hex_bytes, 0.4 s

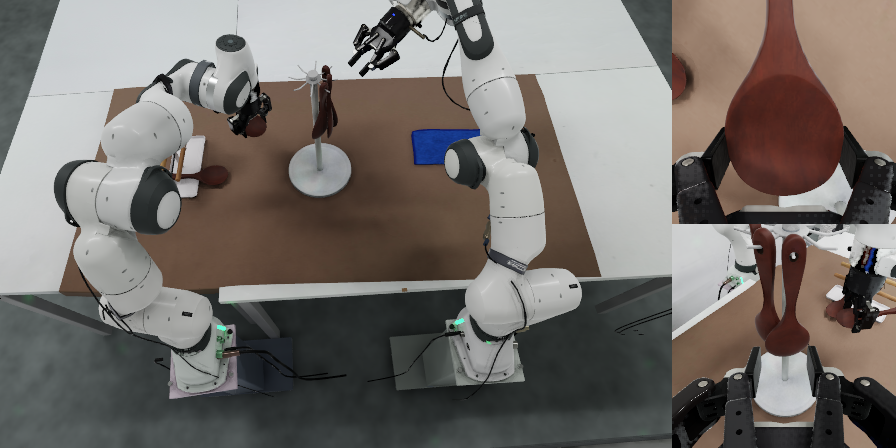R 40 789 834, -70 46 -55, -63 -2 78, 42. L -278 1014 819, -5 100 7, 72 -1 69, 76. Camera 1156, -2 90 43, 100 2 0

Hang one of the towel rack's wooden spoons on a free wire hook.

8008008008008008008677D08175FE72E94DD7498B
